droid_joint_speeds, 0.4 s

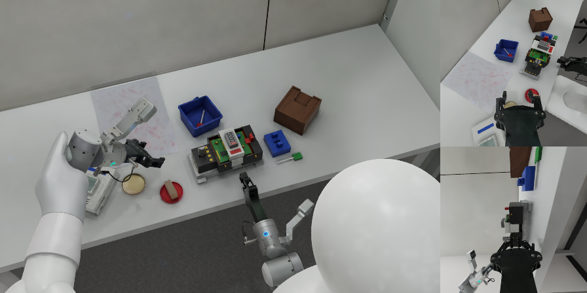R joints 1 6 -55 -86 107 -52 15, 455 14 58, 100 4 0, 0 0 -100, 11. L joints -81 53 90 -71 -52 27 -49, 559 236 129, 34 -55 -77, -85 -52 -1, 63. Camera -76 235 1119, 51 -15 -84, -28 -96 0

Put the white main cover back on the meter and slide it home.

[0.00, 0.00, 0.00, 0.00, 0.00, 0.00, 0.00, 0.84, 0.06, 0.16, -0.01, 0.05, -0.05, -0.02, 0.06, 0.09]
